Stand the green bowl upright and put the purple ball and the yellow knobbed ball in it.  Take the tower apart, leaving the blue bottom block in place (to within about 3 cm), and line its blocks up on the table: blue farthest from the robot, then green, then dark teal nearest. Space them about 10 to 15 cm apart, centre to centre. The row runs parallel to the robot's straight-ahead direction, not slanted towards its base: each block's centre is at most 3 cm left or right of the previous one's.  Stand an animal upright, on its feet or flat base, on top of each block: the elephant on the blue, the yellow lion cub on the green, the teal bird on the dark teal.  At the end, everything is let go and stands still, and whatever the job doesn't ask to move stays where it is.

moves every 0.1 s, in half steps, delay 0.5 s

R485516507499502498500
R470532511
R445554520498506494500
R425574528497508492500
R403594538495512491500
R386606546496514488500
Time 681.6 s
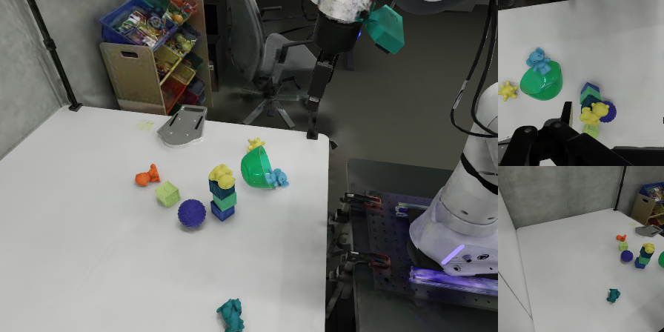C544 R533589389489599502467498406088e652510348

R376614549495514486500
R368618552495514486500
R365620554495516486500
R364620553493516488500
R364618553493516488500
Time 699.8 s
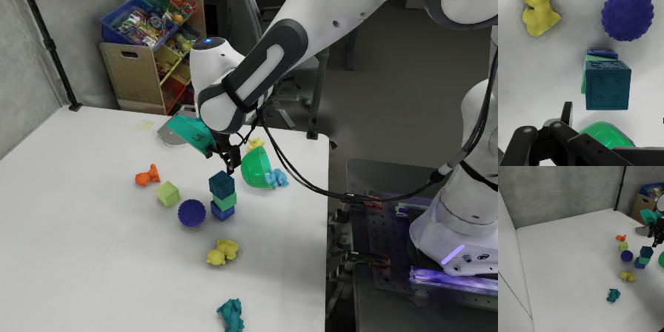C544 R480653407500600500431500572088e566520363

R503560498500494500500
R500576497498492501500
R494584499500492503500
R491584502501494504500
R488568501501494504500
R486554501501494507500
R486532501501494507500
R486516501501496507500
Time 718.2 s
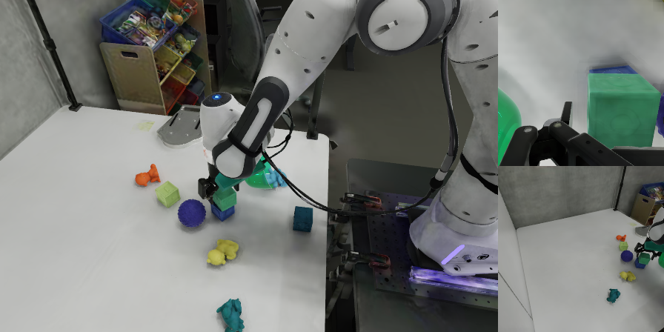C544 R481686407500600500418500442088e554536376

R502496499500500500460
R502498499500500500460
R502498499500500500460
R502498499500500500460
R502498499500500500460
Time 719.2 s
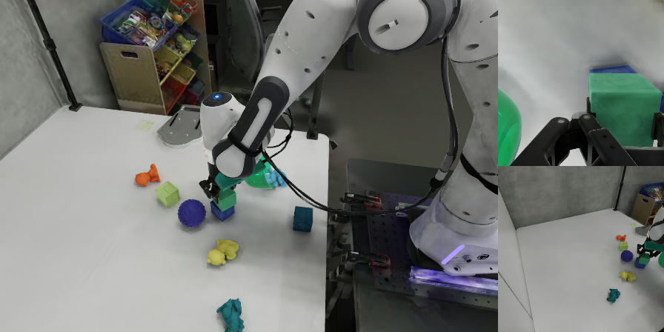C544 R481685407500600500418499443049e556534376

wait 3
R502478499
R502456499
R506418498
R512386499500504497490
R554404491499524496490
R593432486499544496490
R629484481499564496490
R647524474498574497490
R637560477500572500490
R622580481502566499490
R580588489503546500490
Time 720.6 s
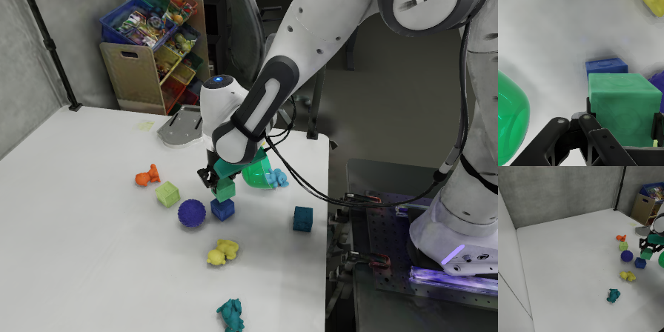C544 R484672406498600499414498449049e561527374

R538594493503530500490
R503586498503518500490
R488578504500512500490
R481566508500508500490
R475556510498508501490
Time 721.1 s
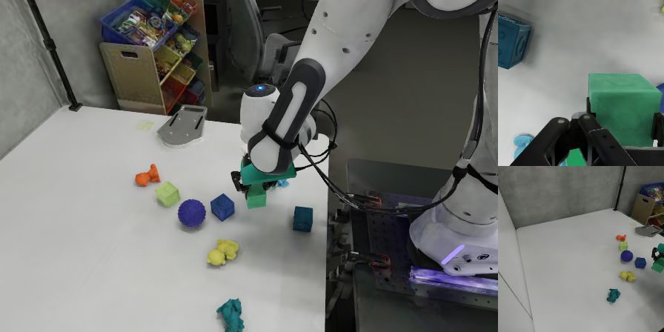C544 R509681402499600498401498485049e565523373

R472548509500506503490
R473544508
R475534507
R476526506
R476518506
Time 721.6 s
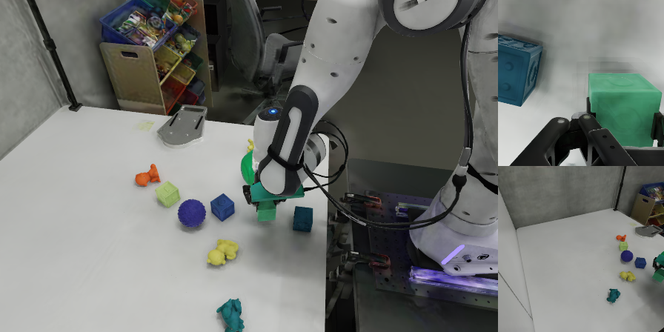C544 R513693401499600499400499490049e559529375

R476514506
R479512506500504500540
R484510505500504500540
R488510504500504500540
R490510503499504498533
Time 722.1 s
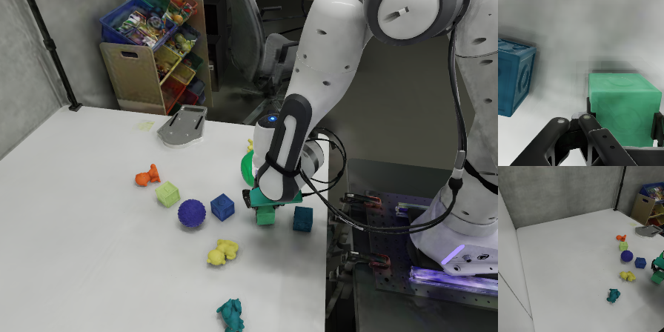C544 R512697401499600499400498491049e557533377

R490510503499504498524
R490510503499504498515
R490510503499504498507
R491508502
R494508502
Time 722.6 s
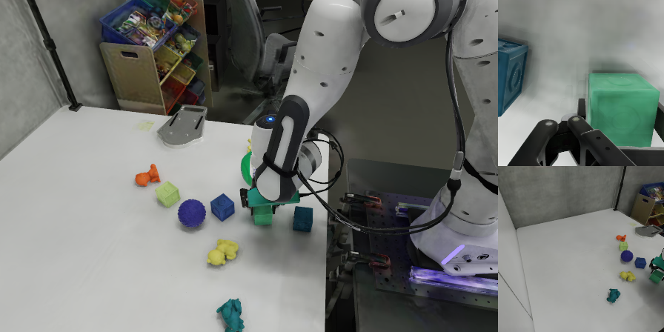C544 R511697402498600499400498491073e556534377

R496506501
R500504500
hold
hold
hold
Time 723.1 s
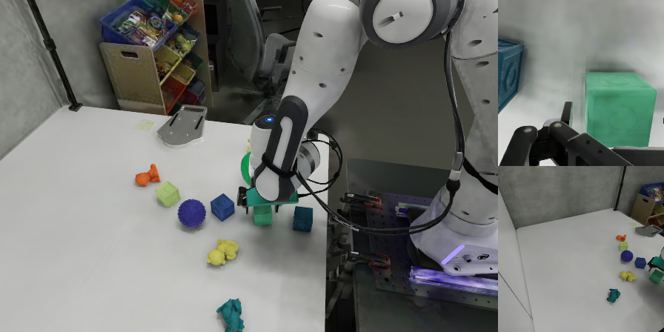C544 R510698402498600499400498492088e556534377

hold
hold
hold
hold
hold
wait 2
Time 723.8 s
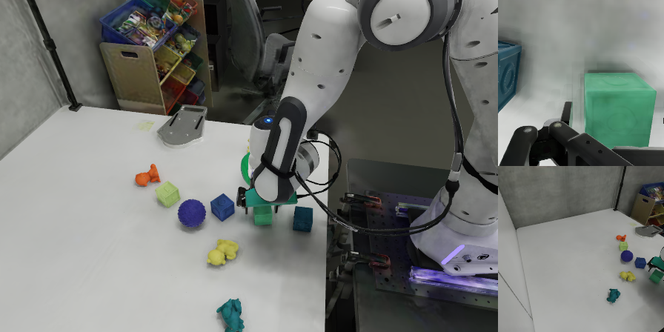C544 R510699402498600499400498492088e555535378

R501480502
R501458502
R501420502
R502384499
R506356495
R514342489
R527334492498508504500
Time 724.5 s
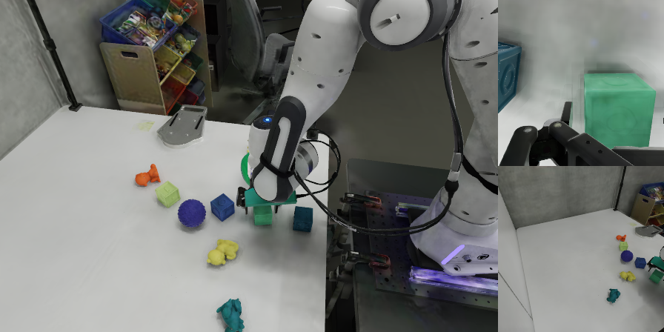C544 R509698402499600498400499493088e557533377

R534334499496516508500
R546344517488534514500
R555354531483546521500
R559384540478558524500
R560410545476564528500
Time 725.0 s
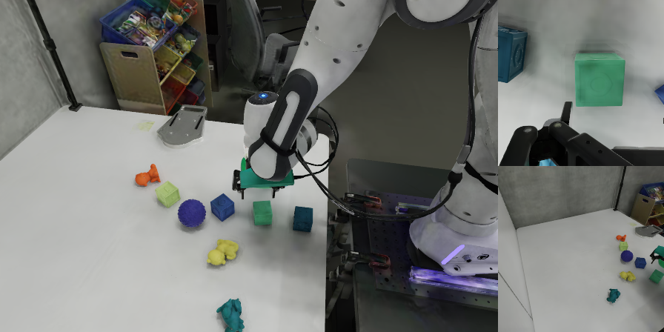C544 R507679405498600498400498494088e567522373

R557440544476564528500
R553460545476562528500
R551480546479560529500
R548490552479560529500
R547512554479560529500
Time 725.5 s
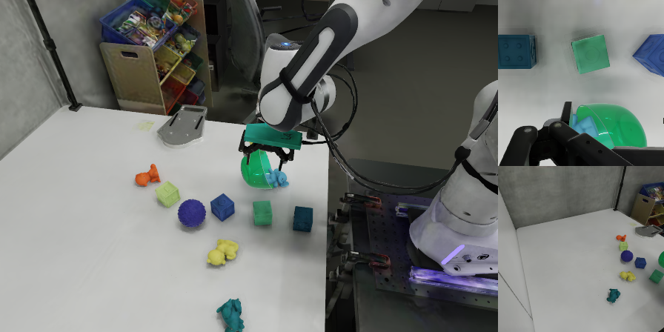C544 R511657413487599493403489521088e584510371

R546532556481562528500
R544572557482560526500
R541610559483558524500
R533636555485548519500
R526650556488540514500
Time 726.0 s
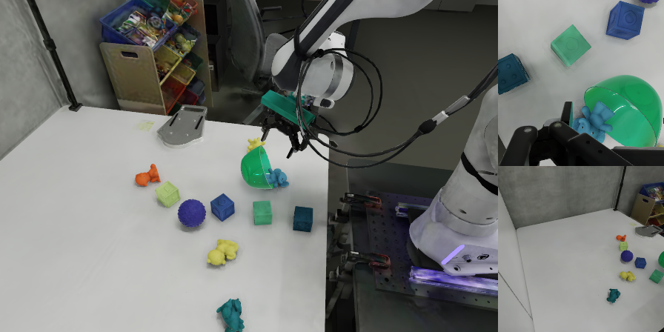C544 R520652425463592488428480566088e591508375

R518640549492530509500
R515624542495524506500
R509594531498518504500
R508570524500512503500
R507542515503506500500
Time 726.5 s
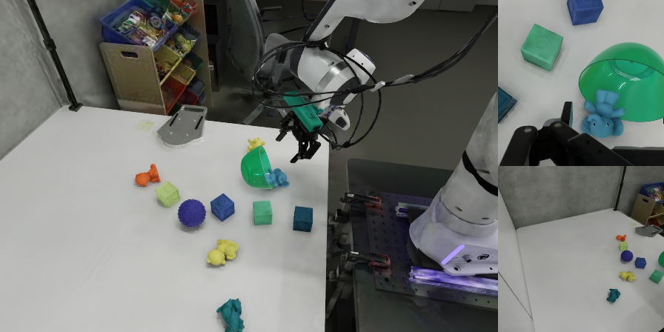C544 R527667433444583494462481590088e585514384

R506522511
R508510507
R507504502
R510504500
R512506499
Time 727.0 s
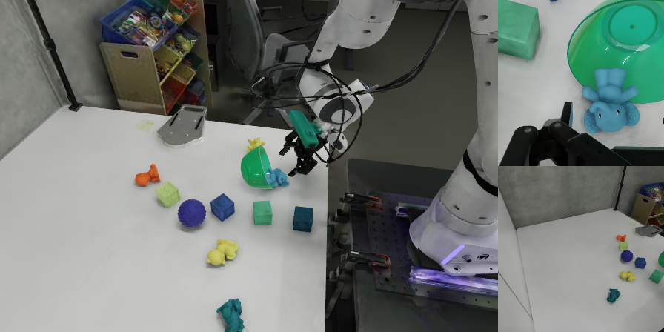C544 R528683438441580497474484595088e574525395

R512506499
R512506499
R512506499
R512506499
R512506499
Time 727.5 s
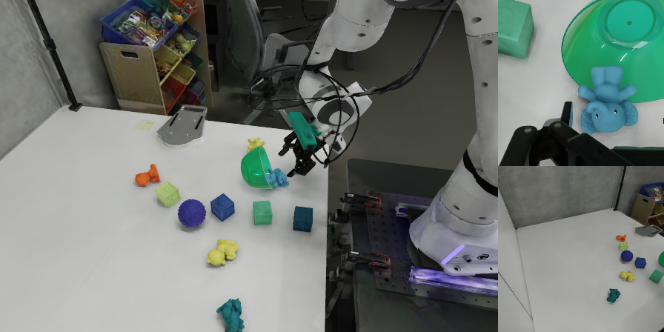C544 R527684439440580498475484595088e573527396

R510504497
R510502497
R508500497
R505498496
R505498496
R505498496
R505498496
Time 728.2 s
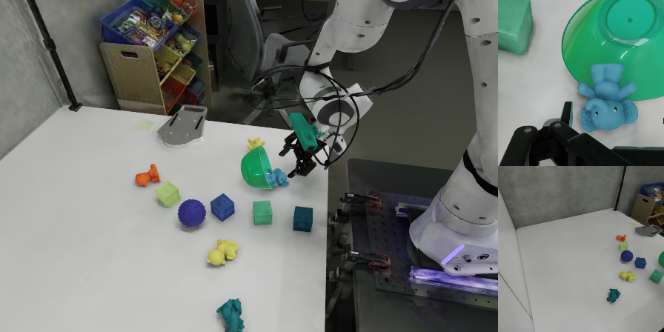C544 R528685440440580499474482595088e573527396

R505498496
R505498496
R503498498
R503496498
R502496499
R502496499
R500496500
R489510499
R478526497502502499500
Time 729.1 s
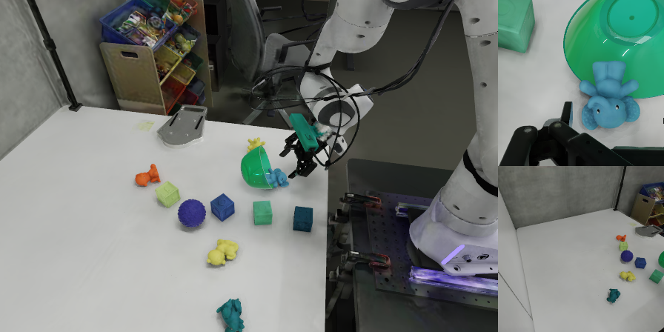C544 R529685439441581499474483595088e572527396

R463546498
R452564497503500498500
R444574500
R443580501
R451570502
R458560505
R471540505
R479526506
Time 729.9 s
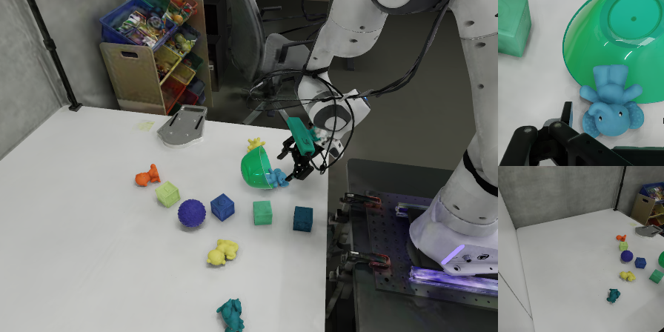C544 R525690439440580501476481595088e569531397

R484514505
R485510504
R487508503
R488508501
R490508500
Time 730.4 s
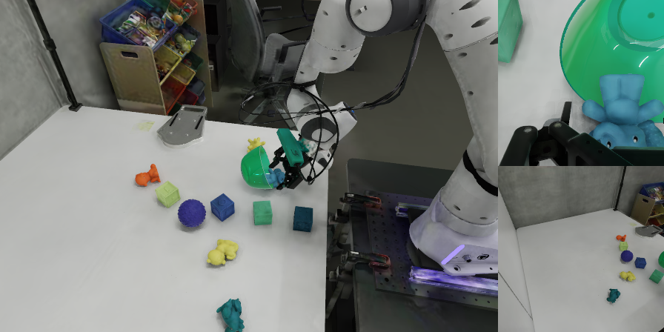C544 R520699438441580500475481595088e563538399

R490510500
R490508500
R492508499
R493508501
R494508499
R494508499
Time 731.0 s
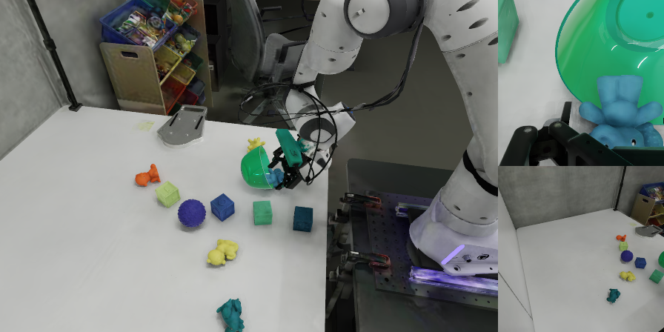C544 R519699439441580501475481595088e563539399

R494506499
R493506501
R493506501
R493506501
R493506501
R494506499
R493506498
R495506496
R496504498
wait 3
R497502500499502498460
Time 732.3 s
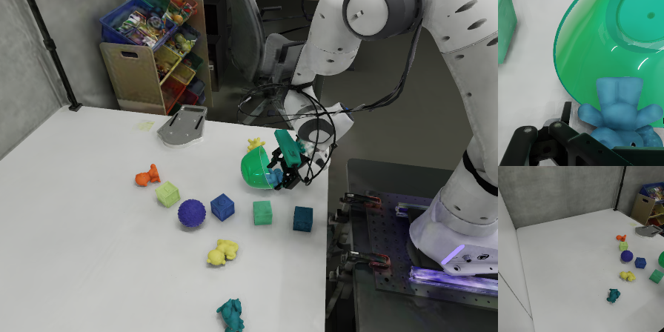C544 R518699439441581501475481595088e562540399

R499502498499502498460
R499502498499502498460
R499500498500502500460
R500502497500500500460
R500500500498500501460
R500500500498500501460
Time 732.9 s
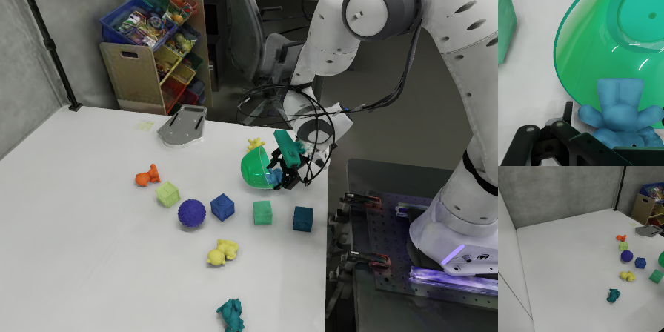C544 R518700439441581501474481595081e562540399

R500500500498500501460
hold
hold
hold
hold
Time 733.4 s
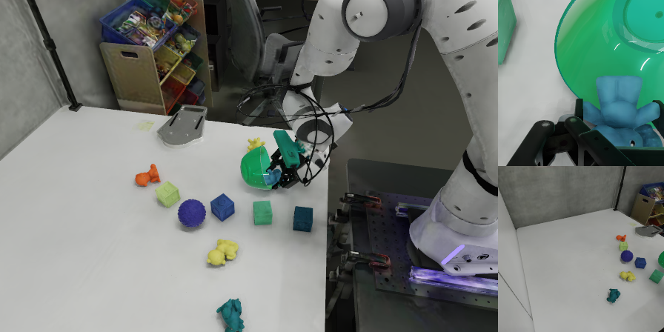C544 R518700439442581501475480595068e562540399

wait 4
R504486499
R510470500
R518448501
R527426499
R540398496
R552376492
R554358488504498499490
R555346483509494495490
R531340468521482488490
R507340457534472481490
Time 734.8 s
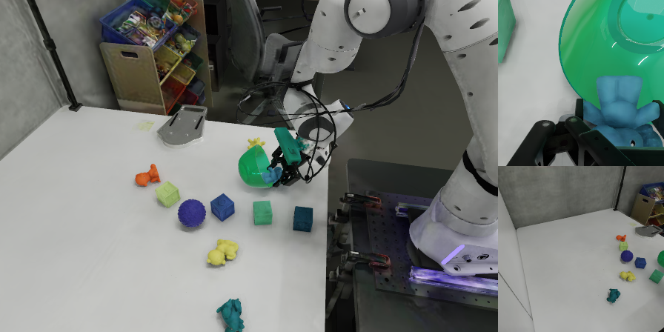C544 R520696440442581501474481595068e565536397

R479354443544462476490
R460368432550456474490
R453392430555450470490
R454412437558448470490
R455432446558450470490
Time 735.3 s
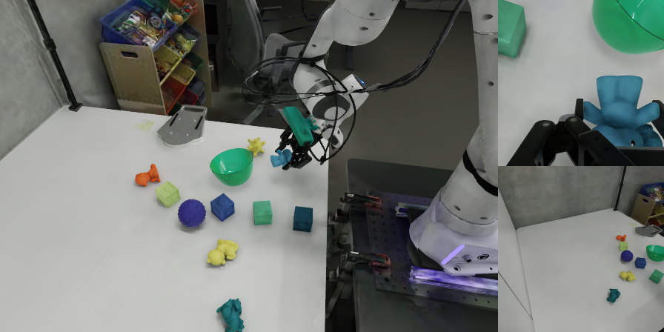C544 R525677442444583503469476592068e575522391

R453446456558450470490
R454460467555454470490
R466474483544466476490
R462486484545464473490
R459494484552462469490
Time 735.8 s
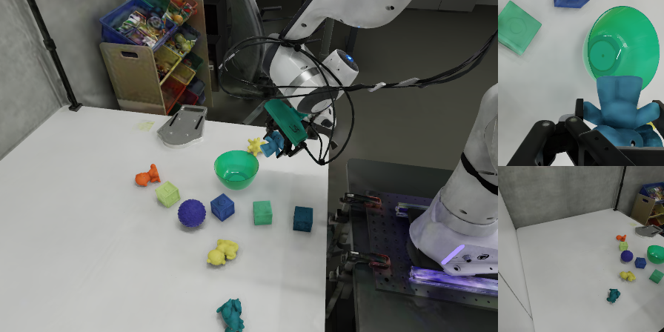C544 R515656431457588519439456566068e580512373

R451498480559456465490
R444504473563454464490
R437508471567454463490
R438516475569454464490
R441520483571454465490
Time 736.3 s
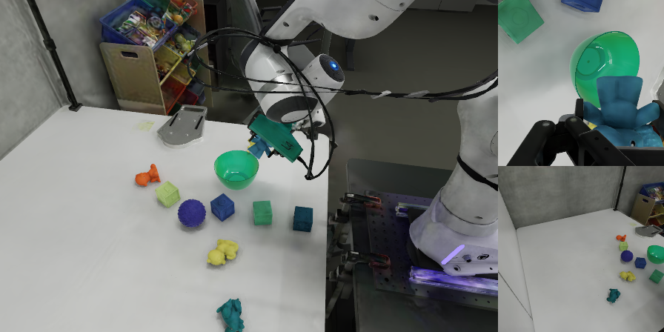C544 R507650424461587532422451539068e575515358

R440526488571454465490
R440528491571454465490
R437536491573454466490
R436540489571454468490
R440556491568456470490
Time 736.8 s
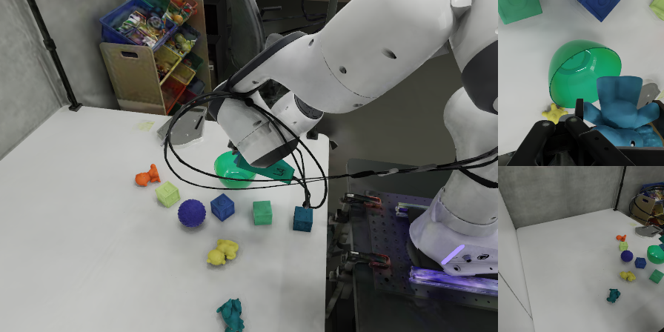C544 R494652415464579550408461495068e564532329

R444570493563460474490
R460578501548472480490
R476582508534484489490
R490566513524494494490
R495546514516498498490
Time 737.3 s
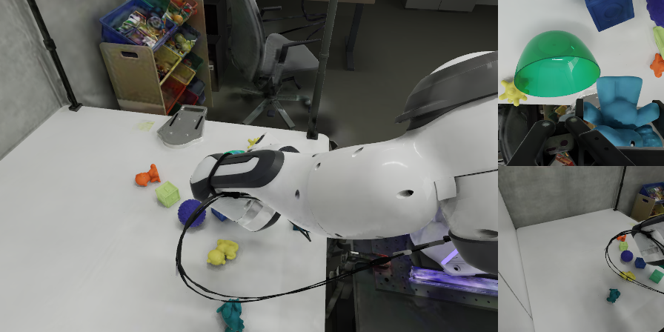C544 R483662409461566564410486459068e561560306

R497520510510500500490
R498502504506502501490
R501492502
R503488500
R504488502
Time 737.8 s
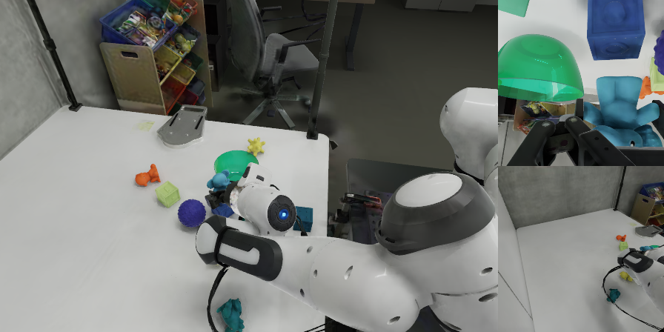C544 R479677408457557570416503446068e563586299

R505488504
R505488504
R505488504
R505488504
R505488504
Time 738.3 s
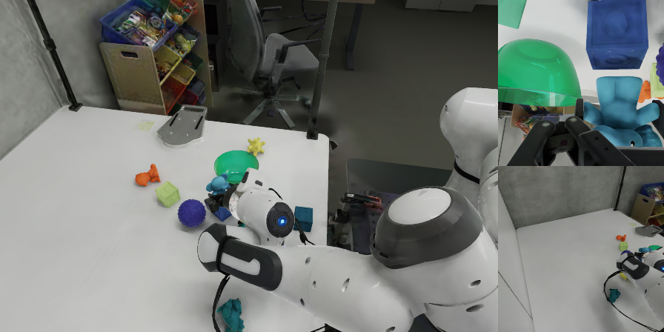C544 R478679408456556570416503446068e563591299

R505488504
R507492502
R506496501
R504500499
R505500496
R505500496
R505500496
R505500496
R505500496
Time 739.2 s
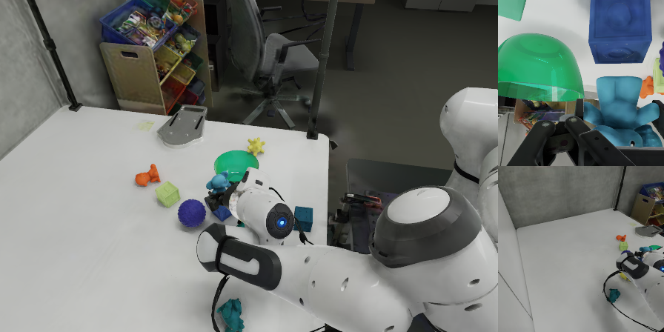C544 R478677409457554572415504447068e562591299

R505500496
R504502495
R505502496
R503502498
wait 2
R503502498
R503508498497500492490
R504512495494500489490
R502520496490500487490
R499526496489500486490
R498526497491500489490
R499526498494498492490
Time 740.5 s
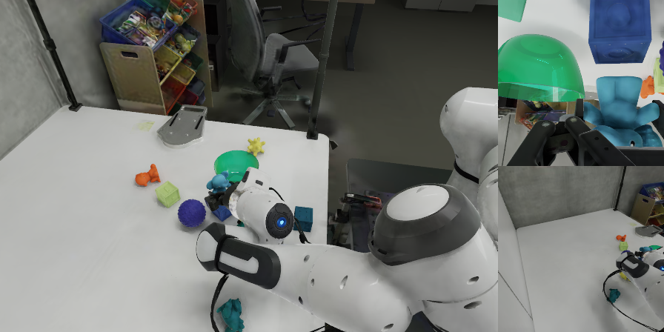C544 R478678409457555572415503447068e561589300

R500520497498498494490
R502514496501496494490
R504512495501496494490
R503508498501496494490
R503506500
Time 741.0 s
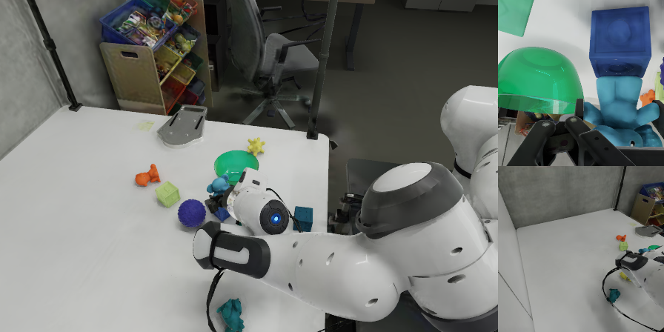C544 R478682409461561569415505448068e558585304

R503504500
R503504500
R503504500
R503504500
R503506500
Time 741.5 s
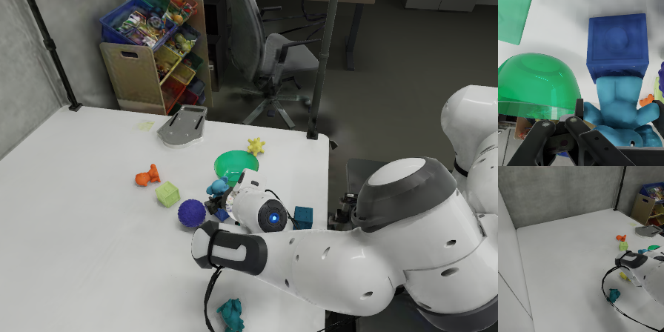C544 R478683408461561569415505448068e557585305

R503506500
R503504500
hold
hold
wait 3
R502502499500500500521
